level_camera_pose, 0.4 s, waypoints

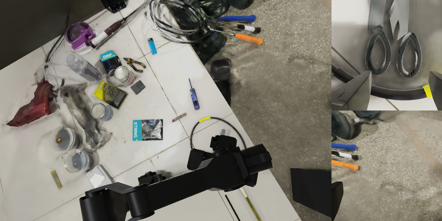R 468 467 237, 4 64 77, 100 -1 -5, 86. L 46 701 -17, 2 100 2, 97 -2 -25, 45. Camera 764, -17 96 23, 98 18 0
R617617309504564577600499495086 L511675246502600502597498475045

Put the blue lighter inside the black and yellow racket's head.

L520671282506599508599495491045
